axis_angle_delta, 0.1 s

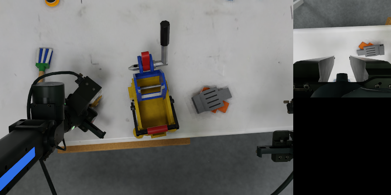R 318 -258 153, 42 0 -91, 0 100 0, 32. L 417 177 13, 39 -31 -87, 63 77 1, 12. Camera 261 33 759, 24 -1 -97, -2 -100 0

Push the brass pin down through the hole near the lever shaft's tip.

right position: 0.0 0.0 0.0; gripper: 3.2
left position: 0.4 -0.2 1.9; rotation: -0.67 0.36 0.65 2.2; gripper: 0.0
